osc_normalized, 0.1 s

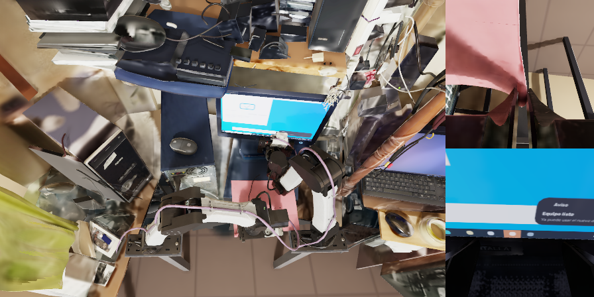R 411 -184 88, 99 -16 -3, -16 -99 2, 86. L 29 -20 29, -1 2 -100, -100 -7 1, 9. Camera -169 40 1002, 51 0 -86, -2 -100 -1

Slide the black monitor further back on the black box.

[0.004, -0.008, 0.000, -0.002, 0.001, -0.004, -0.99, 0.000, 0.000, 0.000, 0.000, 0.000, 0.000, 1.00]
